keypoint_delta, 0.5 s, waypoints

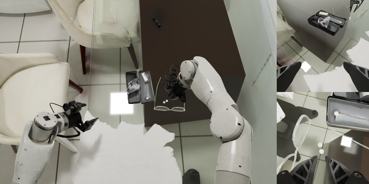R 135 1138 472, -32 94 -10, -28 1 96, 17. L -239 1066 370, 53 71 47, 66 0 -75, 82. Camera 1181, -2 92 40, 100 2 0

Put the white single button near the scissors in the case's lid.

R488529498499500495497499504 L500500500500500500500500500
